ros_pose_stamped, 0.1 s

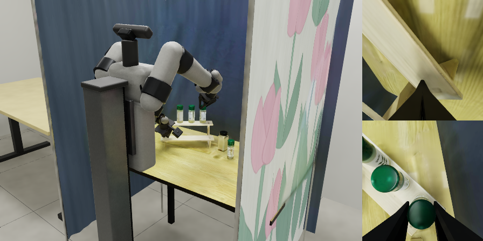R 588 95 205, 5 53 -85, 100 -10 0, 33. L 400 194 61, 46 21 -86, -89 6 -45, 0. Camera -861 -931 768, 73 59 -34, 63 -78 0
right_pose: {position: {x: 0.5884, y: 0.0950, z: 0.2048}, orientation: {x: -0.712, y: -0.645, z: -0.206, w: 0.185}}
right_gripper: {position: 0.0332}
left_pose: {position: {x: 0.4004, y: 0.1944, z: 0.0612}, orientation: {x: -0.679, y: 0.686, z: -0.089, w: 0.245}}
left_gripper: {position: 0.0000}

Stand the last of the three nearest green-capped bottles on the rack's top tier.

right_pose: {position: {x: 0.5884, y: 0.0954, z: 0.2013}, orientation: {x: -0.712, y: -0.645, z: -0.204, w: 0.187}}
right_gripper: {position: 0.0591}
left_pose: {position: {x: 0.3957, y: 0.1933, z: 0.0566}, orientation: {x: -0.682, y: 0.688, z: -0.085, w: 0.233}}
